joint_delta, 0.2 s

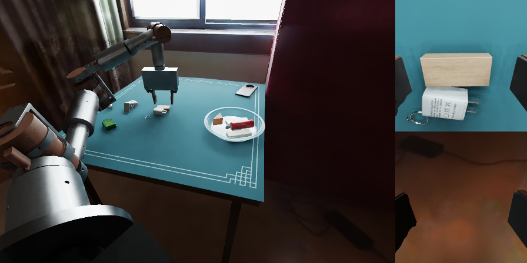R joints -102 78 112 -98 24 45 -11, 652 -465 -364, 73 -1 -69, 1 -100 3, 72. L joints -13 23 -7 -73 -91 109 -56, 619 675 45, 0 0 -100, 60 -80 0, 71. Torso joints 155. Base. Head 41 37. Camera 133 49 439, 61 53 -59, 65 -76 -1

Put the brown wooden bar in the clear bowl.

L511495502494500488499501 B500500500 E499499
